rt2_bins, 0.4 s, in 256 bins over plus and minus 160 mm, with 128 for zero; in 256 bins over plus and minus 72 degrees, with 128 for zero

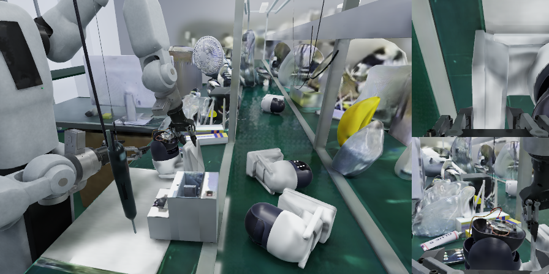R 260 177 195, 23 96 -15, 97 -24 -1, 102. L 410 302 144, 22 33 -92, -97 14 -18, 37. Camera 610 -473 517, -16 91 -39, 98 18 0

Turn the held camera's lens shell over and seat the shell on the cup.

0 146 168 100 145 145 128 0 128 128 128 128 128 128 255
